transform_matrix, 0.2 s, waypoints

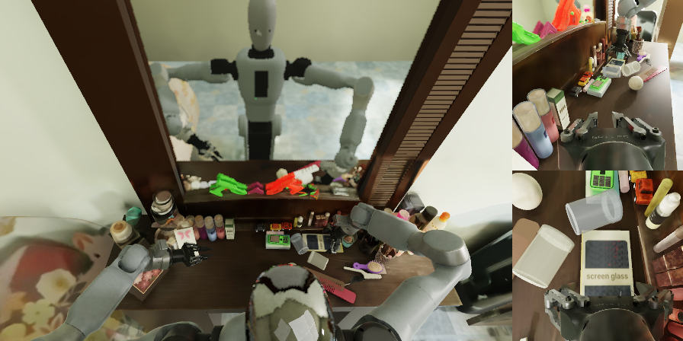R 492 -283 4, 6 37 -93, 100 -5 4, 101. L 376 220 178, 33 -80 -50, -92 -38 0, 25. Camera -99 54 1228, 65 -1 -76, -1 -100 1
right matrix: 0.034 0.998 0.055 0.492 0.927 -0.052 0.372 -0.283 0.374 0.039 -0.927 0.004; gripper: 0.101
left matrix: 0.194 -0.924 0.331 0.376 -0.464 -0.383 -0.798 0.220 0.864 0.001 -0.503 0.178; gripper: 0.025

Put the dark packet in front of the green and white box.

right matrix: 0.035 0.998 0.057 0.493 0.928 -0.053 0.368 -0.283 0.370 0.040 -0.928 -0.001
left matrix: 0.194 -0.924 0.330 0.376 -0.464 -0.383 -0.799 0.220 0.864 0.001 -0.503 0.178; gripper: 0.026
